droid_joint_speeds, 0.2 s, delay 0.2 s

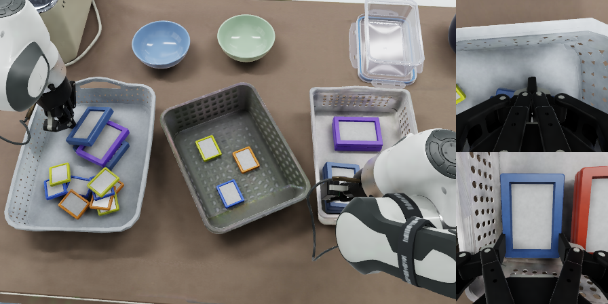R joints 10 -14 21 -162 25 164 7, 378 -199 27, 23 16 -96, 5 -99 -15, 66. L joints -12 5 6 -134 -1 140 -88, 515 388 20, 0 0 -100, 100 -7 0, 0. Camera 11 -2 858, 48 4 -88, 8 -100 -1

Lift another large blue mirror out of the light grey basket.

[0.02, 0.00, -0.02, 0.00, 0.05, 0.00, -0.06, 0.13, 0.00, 0.00, 0.00, 0.00, 0.00, 0.00, 0.00, 1.00]
